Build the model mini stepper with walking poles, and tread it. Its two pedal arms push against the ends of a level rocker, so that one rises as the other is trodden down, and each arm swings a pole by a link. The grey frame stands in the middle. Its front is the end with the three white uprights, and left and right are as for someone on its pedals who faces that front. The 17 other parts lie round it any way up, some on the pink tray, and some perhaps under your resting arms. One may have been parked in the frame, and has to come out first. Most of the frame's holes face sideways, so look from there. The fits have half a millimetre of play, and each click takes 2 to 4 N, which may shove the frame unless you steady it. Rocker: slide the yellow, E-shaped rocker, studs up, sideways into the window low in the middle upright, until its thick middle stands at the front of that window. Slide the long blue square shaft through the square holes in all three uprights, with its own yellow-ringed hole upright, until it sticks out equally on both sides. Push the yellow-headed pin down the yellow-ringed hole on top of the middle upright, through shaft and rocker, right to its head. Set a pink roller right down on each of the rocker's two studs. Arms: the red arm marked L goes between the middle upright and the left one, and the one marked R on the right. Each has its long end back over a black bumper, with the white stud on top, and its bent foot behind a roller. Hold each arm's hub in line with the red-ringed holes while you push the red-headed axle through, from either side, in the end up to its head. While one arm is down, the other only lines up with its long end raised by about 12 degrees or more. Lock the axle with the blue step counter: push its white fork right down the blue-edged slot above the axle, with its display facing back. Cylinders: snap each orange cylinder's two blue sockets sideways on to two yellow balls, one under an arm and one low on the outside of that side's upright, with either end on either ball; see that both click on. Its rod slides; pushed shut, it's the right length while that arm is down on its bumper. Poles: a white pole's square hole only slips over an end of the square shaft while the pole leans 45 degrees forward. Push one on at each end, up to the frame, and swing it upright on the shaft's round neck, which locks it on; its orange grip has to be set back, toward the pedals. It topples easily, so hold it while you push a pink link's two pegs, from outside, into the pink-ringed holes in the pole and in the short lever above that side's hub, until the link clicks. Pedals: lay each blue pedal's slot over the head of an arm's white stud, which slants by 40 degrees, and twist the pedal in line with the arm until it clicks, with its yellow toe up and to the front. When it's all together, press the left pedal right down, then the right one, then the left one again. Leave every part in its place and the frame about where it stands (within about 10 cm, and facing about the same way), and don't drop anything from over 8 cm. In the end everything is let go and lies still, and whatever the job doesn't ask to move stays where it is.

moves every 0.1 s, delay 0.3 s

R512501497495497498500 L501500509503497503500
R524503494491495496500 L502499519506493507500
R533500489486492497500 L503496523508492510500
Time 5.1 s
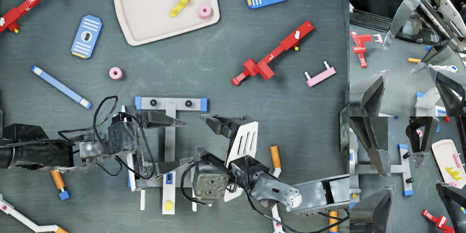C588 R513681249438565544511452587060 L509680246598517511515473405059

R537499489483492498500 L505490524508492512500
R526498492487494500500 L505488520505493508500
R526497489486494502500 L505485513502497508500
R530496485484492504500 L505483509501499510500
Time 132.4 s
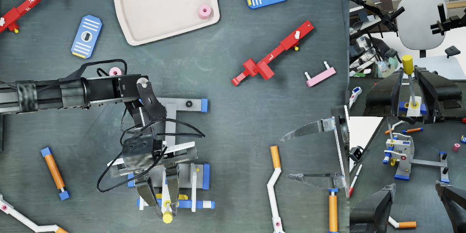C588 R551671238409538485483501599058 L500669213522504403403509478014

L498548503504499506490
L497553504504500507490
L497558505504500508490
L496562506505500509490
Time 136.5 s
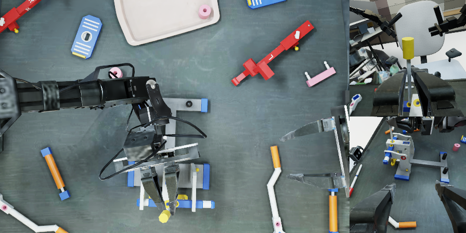C588 R551671238409538485483501599058 L501673213518494402403515481004

L497499499500500505500
L498499499500499505500
L497499498500499504500
L497498498499500504500
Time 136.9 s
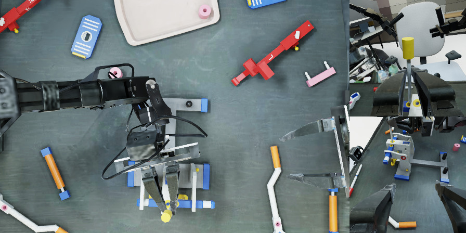C588 R551671238409538485483501599058 L501673213519494402403511480004

L497496498499500504500
L497496498499500504500
L497496499499500504500
L497497498500499504500
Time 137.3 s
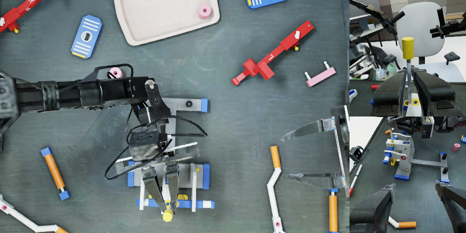C588 R551671238409538485483501599058 L501674213520494402402506479004

L497497498500499504500
L497496498
L497495498
L497497498
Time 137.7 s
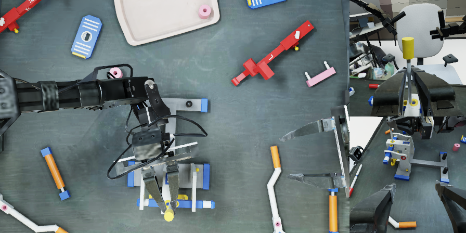C588 R551671238409538485483501599058 L502674213521494402402501479004

L496497497
L497497498
L498498498
hold
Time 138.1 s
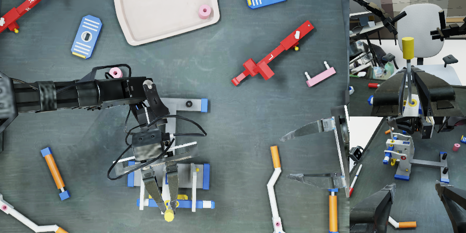C588 R551671238409538485483501599058 L501674213522494403402500478004

hold
hold
hold
L500499498
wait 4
